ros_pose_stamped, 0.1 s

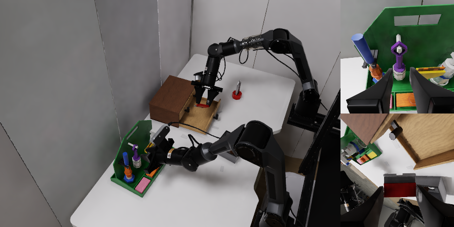R 396 -69 151, -7 66 -75, -59 -63 -50, 52. L 485 273 142, 87 -8 -49, -9 -100 0, 27. Camera 95 842 1046, 32 -63 -71, -89 -45 0
right_pose: {position: {x: 0.3964, y: -0.0688, z: 0.1509}, orientation: {x: -0.891, y: 0.281, z: 0.141, w: 0.327}}
right_gripper: {position: 0.0516}
left_pose: {position: {x: 0.4848, y: 0.2732, z: 0.1421}, orientation: {x: 0.861, y: -0.039, z: 0.506, w: 0.021}}
left_gripper: {position: 0.0266}

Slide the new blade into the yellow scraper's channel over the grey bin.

right_pose: {position: {x: 0.3824, y: -0.0468, z: 0.1643}, orientation: {x: -0.837, y: 0.342, z: 0.214, w: 0.369}}
right_gripper: {position: 0.0414}
left_pose: {position: {x: 0.4847, y: 0.2732, z: 0.1422}, orientation: {x: 0.861, y: -0.039, z: 0.506, w: 0.021}}
left_gripper: {position: 0.0270}
